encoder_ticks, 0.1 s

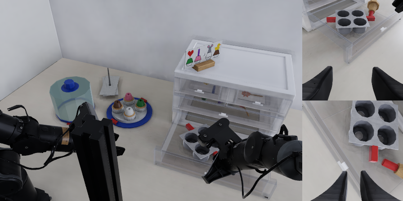R joints 19 76 -30 20 15 -52, 258 -146 121, 47 32 -82, 81 -54 25, 14. L joints -46 58 -5 7 -19 -5, 184 115 151, 62 -61 -50, -70 -71 0, 45. Camera -199 -140 657, 72 30 -62, 38 -93 0
2265,2916,1708,2273,2217,1456,14,1521,2707,1995,2123,1836,1993,45

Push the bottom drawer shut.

2371,2897,1797,2417,2013,1612,9,1521,2707,1995,2123,1836,1993,46
